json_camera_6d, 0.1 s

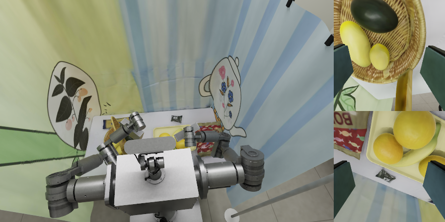R 125 151 1209, 6 21 98, -87 49 -5, 73. L -247 180 1238, -25 55 80, 81 57 -14, 68. Camera 1269, -3 -57 -82
{"right": {"position": [0.125, 0.151, 1.209], "rotation": [0.486, 0.848, -0.209, -0.872, 0.487, -0.054], "gripper": 0.073}, "left": {"position": [-0.247, 0.180, 1.238], "rotation": [0.537, -0.607, 0.586, 0.806, 0.574, -0.144], "gripper": 0.068}}

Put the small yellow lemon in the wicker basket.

{"right": {"position": [0.125, 0.151, 1.209], "rotation": [0.486, 0.849, -0.208, -0.872, 0.486, -0.055], "gripper": 0.073}, "left": {"position": [-0.245, 0.171, 1.223], "rotation": [0.541, -0.606, 0.583, 0.805, 0.575, -0.149], "gripper": 0.069}}
